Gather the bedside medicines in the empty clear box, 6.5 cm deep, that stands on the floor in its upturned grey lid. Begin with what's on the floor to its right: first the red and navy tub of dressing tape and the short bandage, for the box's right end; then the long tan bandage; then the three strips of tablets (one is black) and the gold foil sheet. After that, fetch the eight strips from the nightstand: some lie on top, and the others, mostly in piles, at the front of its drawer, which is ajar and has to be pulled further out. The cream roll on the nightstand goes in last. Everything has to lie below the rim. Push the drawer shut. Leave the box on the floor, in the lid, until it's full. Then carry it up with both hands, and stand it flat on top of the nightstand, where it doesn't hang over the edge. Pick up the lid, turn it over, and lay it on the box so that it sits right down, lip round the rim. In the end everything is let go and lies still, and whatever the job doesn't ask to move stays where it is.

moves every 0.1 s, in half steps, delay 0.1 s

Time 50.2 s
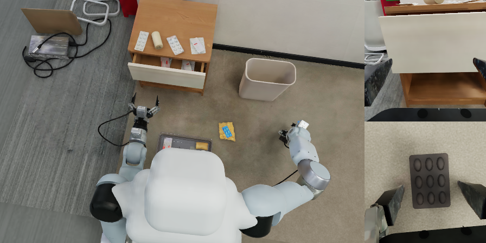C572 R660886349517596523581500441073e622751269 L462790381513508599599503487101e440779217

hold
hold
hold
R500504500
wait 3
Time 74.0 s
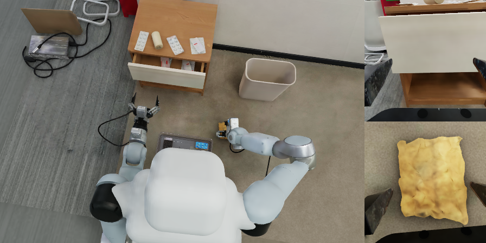C572 R571886358498594533600500506100e614743294 L462790381513508599599503487101e440779217

R500504502500498500485
R500502502500498500485
R500502500500498500475
R500500500500500500483
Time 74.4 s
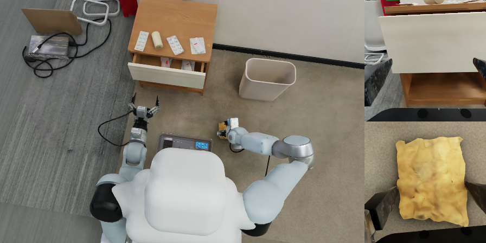C572 R571887358498594534600500506087e614743294 L462790381513508599599503487101e440779217

R498478496500500500486
R495454494500500500486
R473430491502488500486
R448418486502476502490
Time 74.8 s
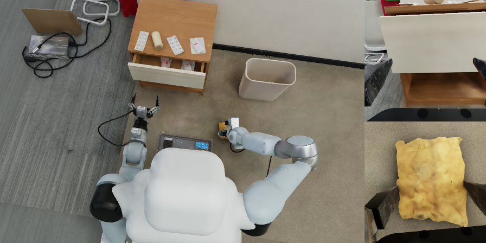C572 R570879357498594534600499509078e617739294 L462790381513508599599503487101e440779217

R431414477500470502494
R431414475500470500500
R427412474502468500500
R500500500500500500500
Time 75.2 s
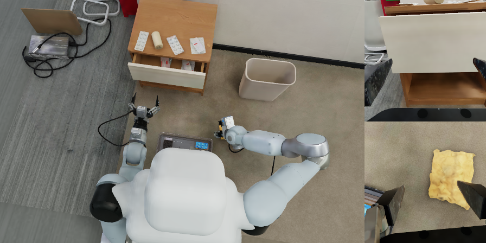C572 R557863352491594533596498530072e621732294 L462790381513508599599503487101e440779217

R500500500500500500500
R506496495
R482482498502494502500
R498496502
